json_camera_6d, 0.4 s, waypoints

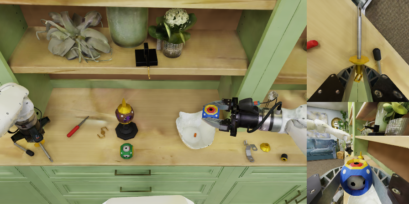R 181 41 806, -96 -10 26, 24 -76 61, 54. L -488 153 996, -15 55 82, -73 50 -47, 14. Camera 909, 2 -65 -76
{"right": {"position": [0.181, 0.041, 0.806], "rotation": [-0.135, -0.647, -0.750, 0.242, -0.756, 0.608], "gripper": 0.054}, "left": {"position": [-0.488, 0.153, 0.996], "rotation": [0.667, 0.670, -0.326, -0.730, 0.500, -0.466], "gripper": 0.014}}

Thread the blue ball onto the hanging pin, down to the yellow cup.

{"right": {"position": [0.173, 0.037, 0.798], "rotation": [-0.117, -0.641, -0.758, 0.242, -0.759, 0.604], "gripper": 0.048}, "left": {"position": [-0.436, 0.135, 0.972], "rotation": [0.737, 0.552, -0.389, -0.675, 0.598, -0.432], "gripper": 0.000}}
